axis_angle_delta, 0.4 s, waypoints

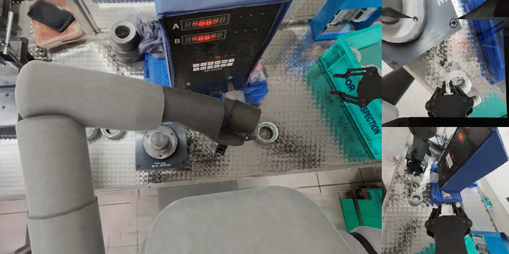R 337 -337 252, 43 79 -44, 82 -14 55, 32. L 261 -68 58, -1 1 -100, 87 -49 -1, 11. Camera 131 43 756, 27 -3 -96, -12 -99 0

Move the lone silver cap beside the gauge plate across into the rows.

right position: 0.0 0.0 0.0; rotation: -0.86 -0.48 0.18 0.1; gripper: 3.2
left position: 0.7 5.9 8.3; rotation: -0.01 -0.02 1.00 27.4; gripper: 0.0
